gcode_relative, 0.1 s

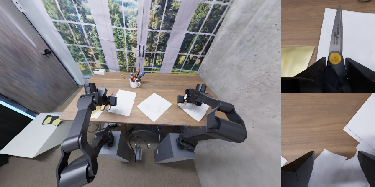R 328 -357 73, 59 -5 -80, -6 -100 2, 57. L 257 289 146, 69 -6 -72, -10 -100 0, 20. Camera -121 29 626, 68 2 -73, 3 -100 0

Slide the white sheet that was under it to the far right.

T1 G91 G1 X-3.9 Y26.3 Z-1.2 A0.0 B-0.4 C3.2 S63.2
T2 G91 G1 X0.0 Y0.0 Z0.0 A0.0 B0.0 C0.0 S0.0
